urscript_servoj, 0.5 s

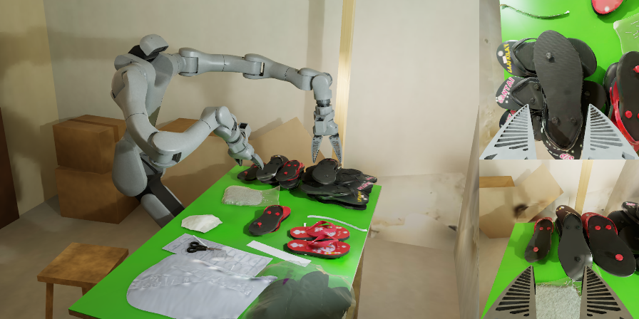R joints -25 -38 -64 -130 51 -63 10, 350 170 126, 8 69 -72, 99 -10 1, 89. L joints -15 39 90 -66 0 25 -77, 656 272 151, 13 0 -99, -99 3 -13, 103. Camera 965 -1667 859, -32 88 -34, 94 34 0
servoj([-0.4416, -0.6632, -1.1187, -2.2744, 0.8938, -1.0985, 0.1805]) # right
rq_move(65) # right
servoj([-0.2615, 0.6884, 1.5790, -1.1501, 0.0018, 0.4296, -1.3495]) # left
rq_move(35) # left

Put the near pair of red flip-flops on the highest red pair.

servoj([-0.3964, -0.0765, -1.2023, -1.8980, 0.9841, -1.3375, -0.1092]) # right
rq_move(61) # right
rq_move(34) # left
